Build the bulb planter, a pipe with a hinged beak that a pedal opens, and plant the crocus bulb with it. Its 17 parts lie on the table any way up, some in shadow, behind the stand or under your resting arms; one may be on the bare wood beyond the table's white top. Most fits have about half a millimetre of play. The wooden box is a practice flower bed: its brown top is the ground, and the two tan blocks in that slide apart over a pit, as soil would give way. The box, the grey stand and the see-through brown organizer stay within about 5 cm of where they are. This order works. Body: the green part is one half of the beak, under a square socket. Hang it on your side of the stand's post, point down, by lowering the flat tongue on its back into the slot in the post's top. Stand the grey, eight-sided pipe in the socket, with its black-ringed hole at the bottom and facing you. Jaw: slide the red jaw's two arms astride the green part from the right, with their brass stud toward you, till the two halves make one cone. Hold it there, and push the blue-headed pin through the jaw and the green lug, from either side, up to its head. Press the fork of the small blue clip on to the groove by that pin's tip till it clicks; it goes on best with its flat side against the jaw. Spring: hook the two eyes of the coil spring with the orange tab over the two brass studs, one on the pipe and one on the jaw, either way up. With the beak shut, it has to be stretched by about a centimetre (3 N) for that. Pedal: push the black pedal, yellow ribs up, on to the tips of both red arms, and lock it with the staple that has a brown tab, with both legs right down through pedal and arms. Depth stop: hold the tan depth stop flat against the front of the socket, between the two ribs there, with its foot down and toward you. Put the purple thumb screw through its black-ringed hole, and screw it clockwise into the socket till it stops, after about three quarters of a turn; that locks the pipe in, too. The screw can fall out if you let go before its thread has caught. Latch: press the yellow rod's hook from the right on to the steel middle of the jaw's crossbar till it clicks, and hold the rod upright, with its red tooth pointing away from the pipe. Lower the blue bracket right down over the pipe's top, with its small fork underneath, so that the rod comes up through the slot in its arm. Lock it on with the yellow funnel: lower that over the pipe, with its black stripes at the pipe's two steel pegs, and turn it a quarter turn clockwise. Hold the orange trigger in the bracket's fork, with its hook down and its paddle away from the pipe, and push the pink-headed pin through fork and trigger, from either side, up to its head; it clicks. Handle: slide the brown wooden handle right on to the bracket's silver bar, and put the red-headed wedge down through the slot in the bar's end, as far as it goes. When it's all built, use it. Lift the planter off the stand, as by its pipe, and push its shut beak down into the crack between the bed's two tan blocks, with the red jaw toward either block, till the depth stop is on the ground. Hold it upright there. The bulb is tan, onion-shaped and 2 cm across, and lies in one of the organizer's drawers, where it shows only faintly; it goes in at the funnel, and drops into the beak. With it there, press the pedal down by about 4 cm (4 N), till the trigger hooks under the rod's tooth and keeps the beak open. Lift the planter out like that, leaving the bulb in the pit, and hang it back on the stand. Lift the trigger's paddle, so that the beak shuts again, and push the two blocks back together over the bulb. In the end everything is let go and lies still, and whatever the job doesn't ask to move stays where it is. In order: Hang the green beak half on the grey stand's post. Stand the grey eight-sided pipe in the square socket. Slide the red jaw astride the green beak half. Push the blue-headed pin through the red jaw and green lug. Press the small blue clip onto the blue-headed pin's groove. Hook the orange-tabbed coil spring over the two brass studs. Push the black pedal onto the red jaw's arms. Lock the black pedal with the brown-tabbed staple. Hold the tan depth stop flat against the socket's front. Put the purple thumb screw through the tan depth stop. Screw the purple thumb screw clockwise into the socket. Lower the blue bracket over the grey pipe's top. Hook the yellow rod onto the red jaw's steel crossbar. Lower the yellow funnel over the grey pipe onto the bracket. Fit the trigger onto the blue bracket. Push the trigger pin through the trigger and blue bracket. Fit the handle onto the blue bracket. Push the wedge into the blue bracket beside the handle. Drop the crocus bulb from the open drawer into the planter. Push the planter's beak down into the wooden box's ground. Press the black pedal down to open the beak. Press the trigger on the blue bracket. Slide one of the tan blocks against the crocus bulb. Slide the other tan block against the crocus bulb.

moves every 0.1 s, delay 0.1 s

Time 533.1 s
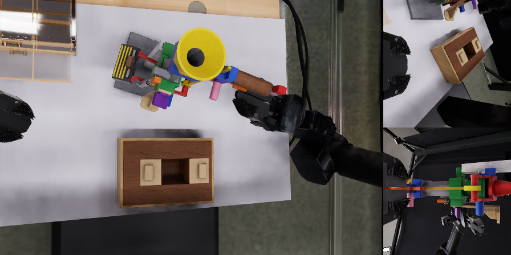C572 R577652272410462523474502404000e668626220 L483670255567568470451510413000e426606195

R514503498501501505500
R511501498501501504500
R508501499502500504500
R506501498502500503500e500513489
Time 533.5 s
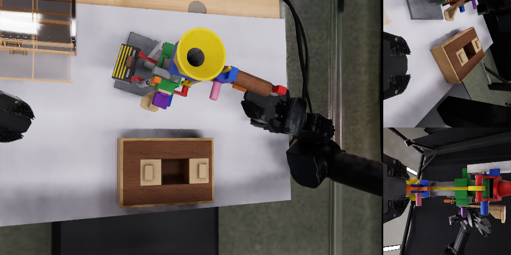C572 R582653271413456524473502404000e668632216 L483670255567568470451510413000e426606195

R506501498501500503500e502513486
R510501500501501503500
R507500500501501503500
R503500500
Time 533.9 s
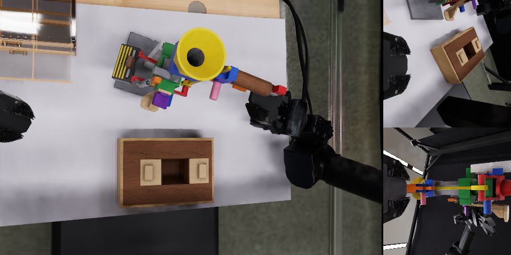C572 R585654270415453523473502404000e668635213 L483670255567568470451510413000e426606195

hold
hold
hold
R491494504499499500500
R482489506
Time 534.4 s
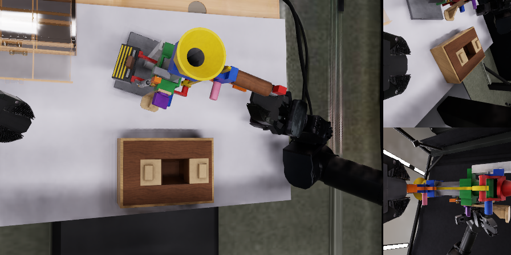C572 R584653271415453524472501404000e668635213 L483670255567568470451510413000e426606195

R481487505
R486491503
R490494502e501502496
R491495502e502504494
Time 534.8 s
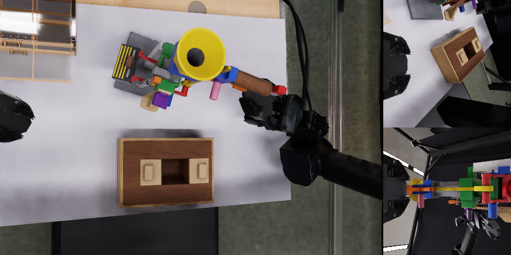C572 R577650272415453522474501403000e667635215 L483670255567568470451510413000e426606195

R495495503
R495496502
R494496501
R493495502
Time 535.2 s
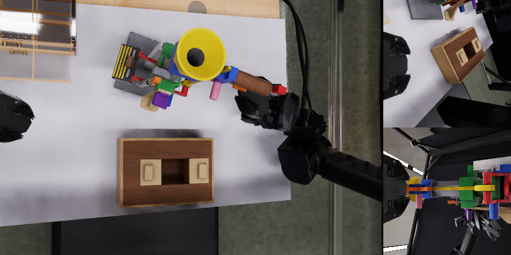C572 R575648273415453523473501404000e667636214 L483670255567568470451510413000e426606195

R494496501
R497497500e501502496
R498498500e502502495
hold
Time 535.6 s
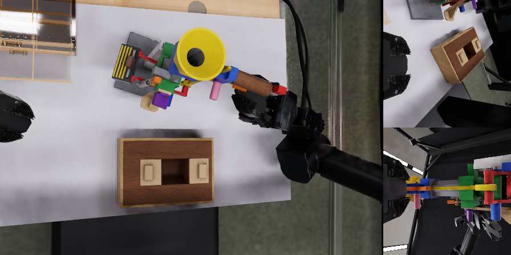C572 R574647274415452523473501404000e668635214 L483670255567568470451510413000e426606195

hold
R501497499498500493500
R502494499496500486500
R505489501496501484500
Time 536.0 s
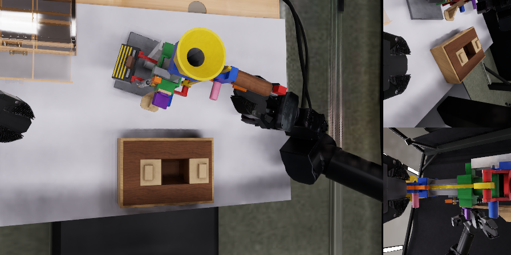C572 R574647273411462525473501404000e672630210 L483670255567568470451510413000e426606195

R501487498496500484500
R501488498496500484500
R501486498496500485500
R499490499498500491500
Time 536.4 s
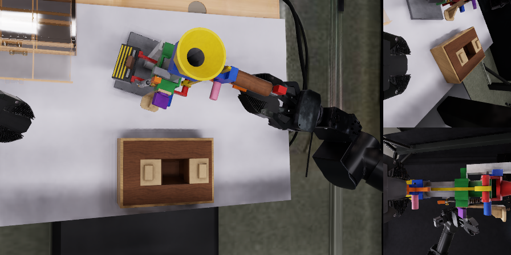C572 R575645273405486527472500404000e681617203 L483670255567568470451510413000e426606195

R498491499
R499497499
hold
hold
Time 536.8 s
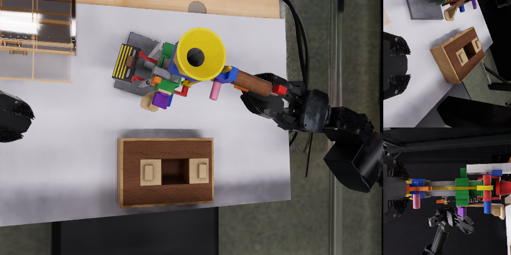C572 R575643273404488527473501404000e683612200 L483670255567568470451510413000e426606195

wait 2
R499497500500500498500
R499496499499501495500
R500496499500501497500
R500496499
hold
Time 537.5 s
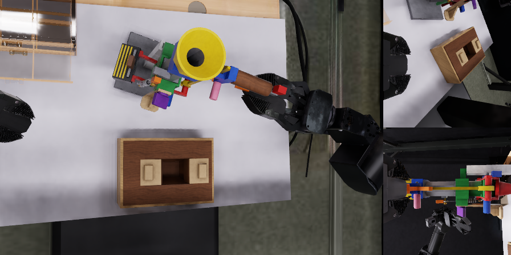C572 R575642273404492528472502404000e684611198 L483670255567568470451510413000e426606195

hold
hold
hold
hold
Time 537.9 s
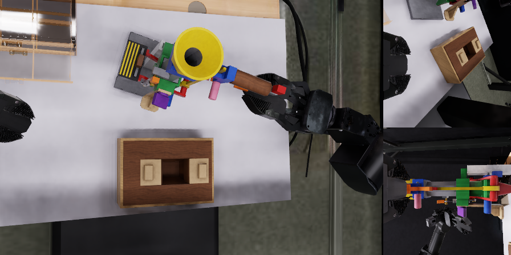C572 R575642273404492528472502404000e684611198 L483670255567568470451510413000e426606195

hold
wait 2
R507502498
R515503496
R514504498
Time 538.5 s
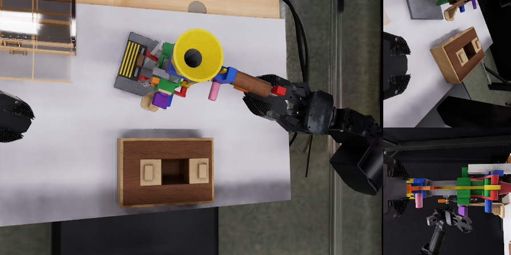C572 R577642271404492527473502404000e684611197 L483670255567568470451510413000e426606195

R512503498
R511502497
R512503498
R510503498
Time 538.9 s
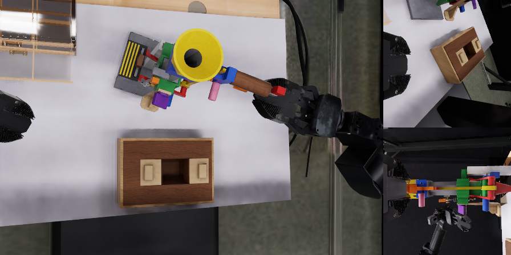C572 R581642270404492527472502404000e685610194 L483670255567568470451510413000e426606195

R510502498
R509502498
R509502499
R509502499
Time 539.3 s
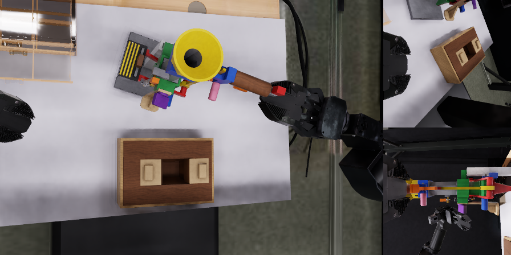C572 R584642270404492527472502404000e685609193 L483670255567568470451510413000e426606195

R506502500
R503502500
R501501500
R501501500
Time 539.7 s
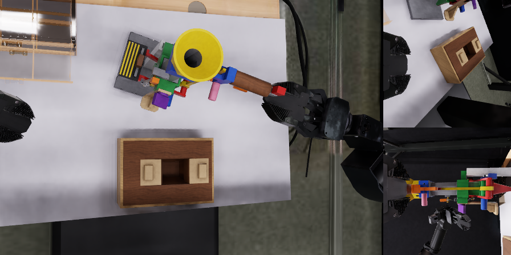C572 R586643270404492528472502404000e686608191 L483670255567568470451510413000e426606195

R502501500
R501501500
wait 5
R498510499492502497533
R494518499485504495533
R491517498483505495528
R489514498484505495512
R489514496484506495500
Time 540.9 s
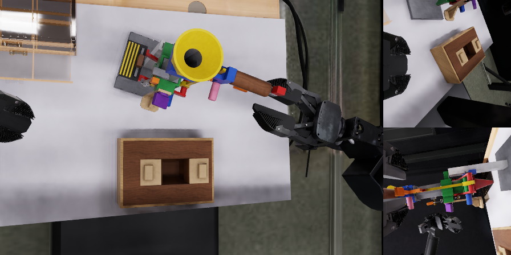C572 R583651269407507535464482408032e687606187 L483670255567568470451510413000e426606195

R488513495484506495500
R488513493484505495500
R489512493485505495500
R491513492485506495500
